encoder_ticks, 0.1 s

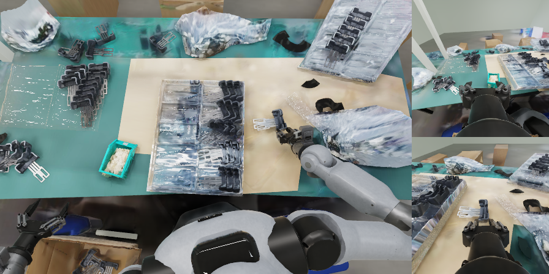R joints -118 21 51 123 84 -20 26, 378 -405 44, 65 -5 -76, -9 -100 -1, 37. L joints 134 -53 -111 -124 -51 34 49, 294 451 276, 75 -29 -60, -37 -93 -1, 90. Camera 107 11 1148, 28 -8 -96, -28 -96 0
710,2282,2628,3449,3002,1821,2347,37,3571,1443,784,640,1471,2435,2611,90

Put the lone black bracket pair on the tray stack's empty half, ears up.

623,2368,2807,3492,2961,1743,2231,0,3571,1443,784,640,1471,2435,2611,90
